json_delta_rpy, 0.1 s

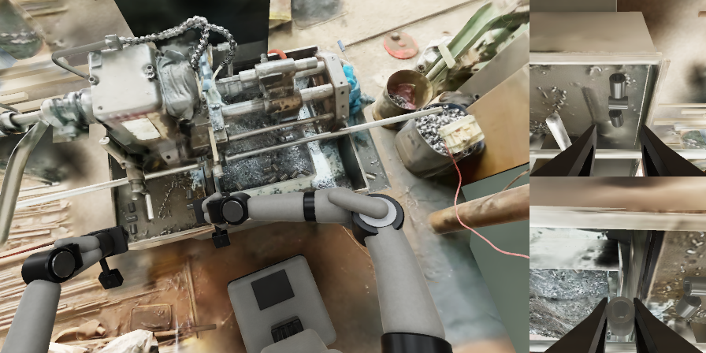R 450 60 161, 30 -4 -95, 11 99 -1, 20. L 448 335 209, 28 -3 -96, 12 99 1, 35. Camera 256 -22 986, 26 -10 -96, -35 -94 0

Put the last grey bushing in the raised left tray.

{"right": {"position": {"x": -2.2, "y": 14.3, "z": -0.4}, "grip": 0.00}}
